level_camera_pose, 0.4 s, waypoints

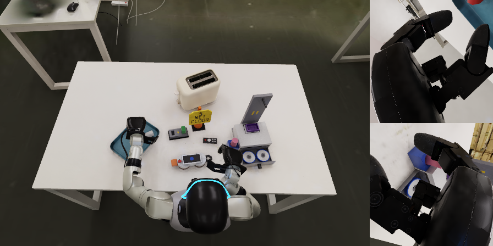R 163 959 359, -28 94 19, 7 -18 98, 52, tips 2 53 133, 0 115 129, -40 45 61. L -234 976 526, -24 93 28, -18 24 -96, 35, tips -4 -65 131, -4 -105 134, -41 -42 56. Camera 1046, 0 87 50, 100 0 0
R541740340472594519507482598052t500500500i500500500m500500500 L441744382476593528482524404035t500500500i500500500m500500500

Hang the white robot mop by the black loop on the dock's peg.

R519740342475597499481497598065t499497500i499502500 L441744382476593528482524405040
